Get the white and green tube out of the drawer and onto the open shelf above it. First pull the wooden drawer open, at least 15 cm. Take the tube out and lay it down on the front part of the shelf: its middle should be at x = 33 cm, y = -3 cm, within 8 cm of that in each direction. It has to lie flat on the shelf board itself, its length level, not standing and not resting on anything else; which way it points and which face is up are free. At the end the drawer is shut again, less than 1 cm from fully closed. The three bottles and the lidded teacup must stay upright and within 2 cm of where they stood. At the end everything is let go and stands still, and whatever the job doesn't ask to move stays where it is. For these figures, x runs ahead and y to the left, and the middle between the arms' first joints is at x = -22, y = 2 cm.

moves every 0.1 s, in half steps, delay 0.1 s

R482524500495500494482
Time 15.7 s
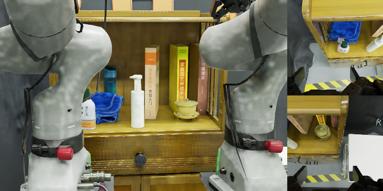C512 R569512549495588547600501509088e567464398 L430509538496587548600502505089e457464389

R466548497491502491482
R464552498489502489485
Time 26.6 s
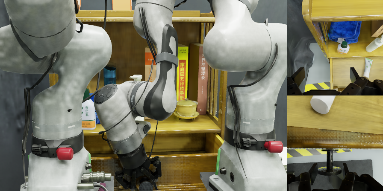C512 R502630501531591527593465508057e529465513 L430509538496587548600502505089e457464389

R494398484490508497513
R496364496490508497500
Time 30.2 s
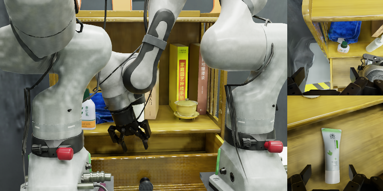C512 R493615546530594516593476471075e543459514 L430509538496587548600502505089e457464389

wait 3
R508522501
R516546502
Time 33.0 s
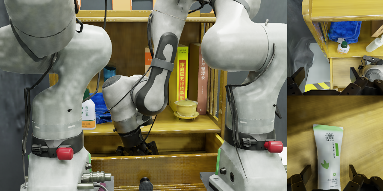C512 R500635549530594516593476471075e539472524 L430509538496587548600502505089e457464389

R500498502500500500460
R500500500500500500460
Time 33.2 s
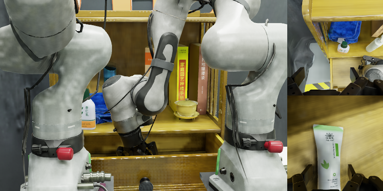C512 R500635549530594516593476471067e539472524 L430509538496587548600502505089e457464389

R500500500500500500460
R500500500500500500460
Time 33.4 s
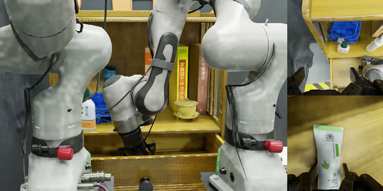C512 R500635549530594516593476471048e539472524 L430509538496587548600502505089e457464389

R500498500500500500460
R500500500500500500460
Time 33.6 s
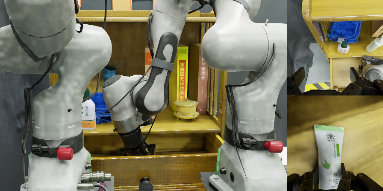C512 R500635549530594516593476471043e539472524 L430509538496587548600502505089e457464389

R500500500500500500460
R507474485500496500490
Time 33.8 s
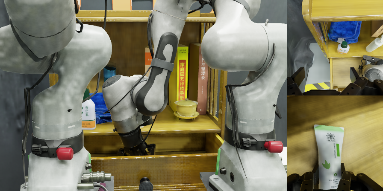C512 R500635549530594516593476471043e539472524 L430509538496587548600502505089e457464389

R513450471500490500490
R525412451498480500490
R538376440500472500490
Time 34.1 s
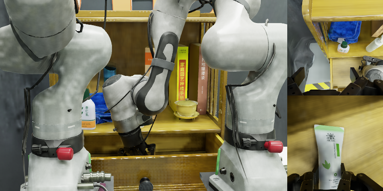C512 R500634547529594516593476473043e539471523 L430509538496587548600502505089e457464389

R555358448502462498490
R574352460502454496490
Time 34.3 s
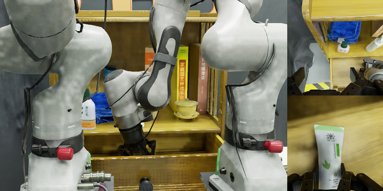C512 R500628543527595518595477479043e541465518 L430509538496587548600502505089e457464389

R586366479504450496490
R592382493501448494490
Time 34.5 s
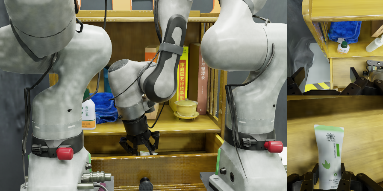C512 R504617541523595522597478493043e545455509 L430509538496587548600502505089e457464389

R593396501503448494490
R587406507503446494490
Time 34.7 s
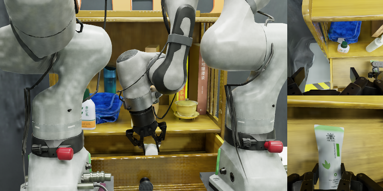C512 R508612541522595524597477502043e548450504 L430509538496587548600502505089e457464389

R585410507504446496490
R583412510504444496490
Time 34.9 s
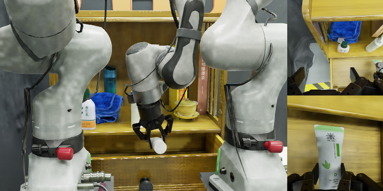C512 R513605542518595527596477518043e551445495 L430509538496587548600502505089e457464389

R584412512505444493490
R584412512505446493490
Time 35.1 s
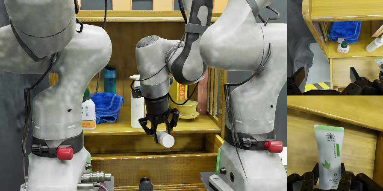C512 R517602543514595528594478527043e553442490 L430509538496587548600502505089e457464389

R565432507505460493490
R548452501505476493490
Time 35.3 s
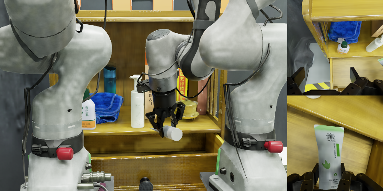C512 R521597544511595530589477539043e555439483 L430509538496587548600502505089e457464389

R532472497506488495490
R519484494504494496490
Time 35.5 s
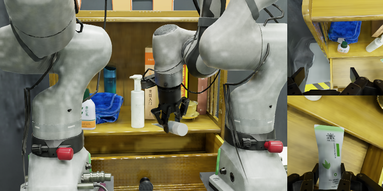C512 R524593545510594532586476544043e556438478 L430509538496587548600502505089e457464389

R518490496
R516490498
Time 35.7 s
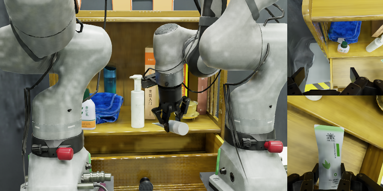C512 R524593544509594532586476545043e556438477 L430509538496587548600502505089e457464389

R516490500
R510492501
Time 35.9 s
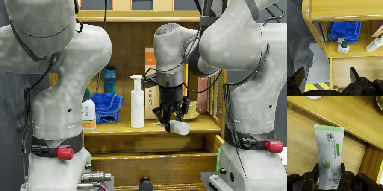C512 R525593544510594532586475545043e556438476 L430509538496587548600502505089e457464389

R506494499
hold
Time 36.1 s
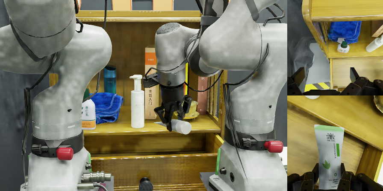C512 R526592544511594533585474546043e556437475 L430509538496587548600502505089e457464389

hold
hold
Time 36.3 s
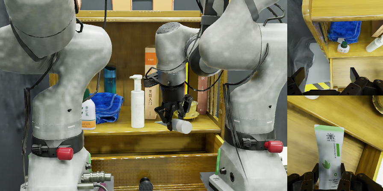C512 R526592544511594534585474546043e556437474 L430509538496587548600502505089e457464389

hold
hold
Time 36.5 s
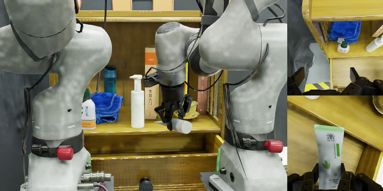C512 R526592544511594534585474546043e556437474 L430509538496587548600502505089e457464389

hold
hold
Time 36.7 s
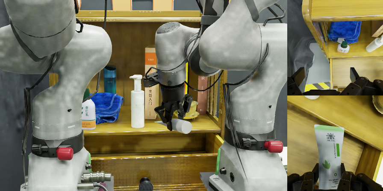C512 R526592544511594534585474545043e556437474 L430509538496587548600502505089e457464389

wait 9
R499502530500488498490
R502500558502474496490
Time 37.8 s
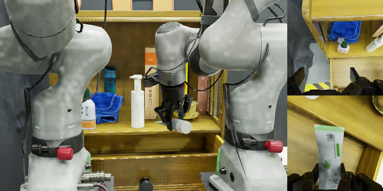C512 R526592544511594534585474546043e556437475 L430509538496587548600502505089e457464389

R505500588506464495490
R509502604506458495490
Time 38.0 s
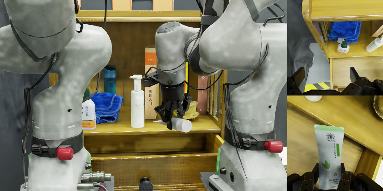C512 R526591549509593536580472553043e557438477 L430509538496587548600502505089e457464389

R507508586504466498490
R505510588502464498490
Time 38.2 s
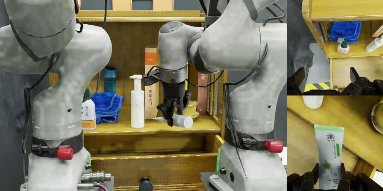C512 R527590554508592538576470558043e558438480 L430509538496587548600502505089e457464389

R503510590504460496490
R502508578504466496490
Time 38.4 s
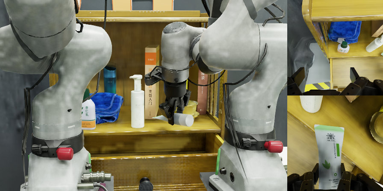C512 R528590561504592539568469566043e560440486 L430509538496587548600502505089e457464389

R503506584504464496490
R503506590504460496490
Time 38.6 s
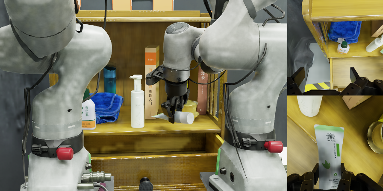C512 R528591567502591540562467571043e561441489 L430509538496587548600502505089e457464389

R502506578504466498490
R502514576504468498490
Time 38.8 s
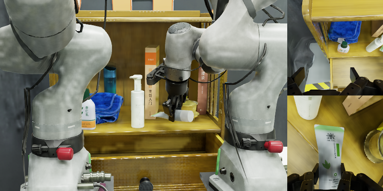C512 R528590571500591541557466575043e562442492 L430509538496587548600502505089e457464389

R499522568504470498490
R497526565504472498490
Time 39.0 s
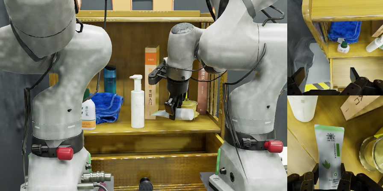C512 R528591576498591542551465579043e563444496 L430509538496587548600502505089e457464389

R496524557502476498490
R495528545502484500490
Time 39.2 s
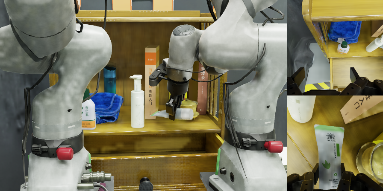C512 R528592580496590543545464581043e564446499 L430509538496587548600502505089e457464389

R493530531502488500490
R494528523502492500490
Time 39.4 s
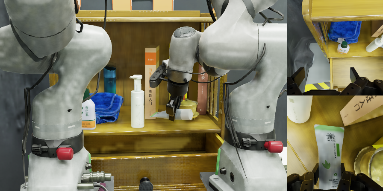C512 R528594583495590543542463583043e565448503 L430509538496587548600502505089e457464389

R492526517
R492522517
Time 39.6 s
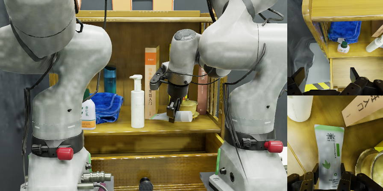C512 R528596583494590542539463584043e565449505 L430509538496587548600502505089e457464389

R492520517
R494520519
